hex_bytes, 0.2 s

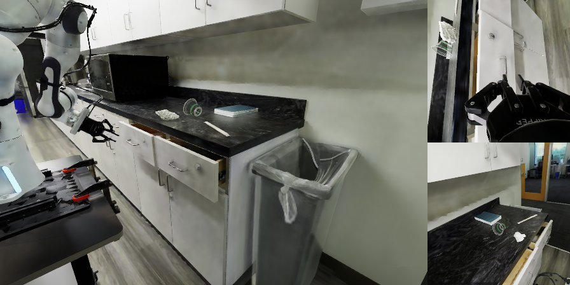R -515 341 1015, 83 53 16, -43 81 -40, 29. Camera 248, 0 34 94, 100 -1 0

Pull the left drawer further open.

80080080080380680BACC
